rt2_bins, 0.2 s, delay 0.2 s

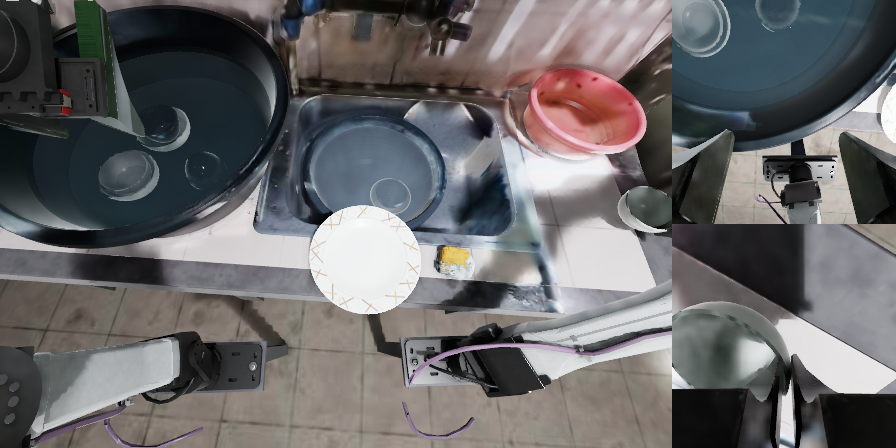R 225 -660 264, 30 -20 -93, -91 -35 -22, 6. L 277 273 505, 46 -1 -89, -1 -100 1, 87. Camera 42 4 752, 39 -2 -92, -2 -100 2

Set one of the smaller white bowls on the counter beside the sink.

0 128 127 123 127 127 129 255 128 128 128 128 128 128 0
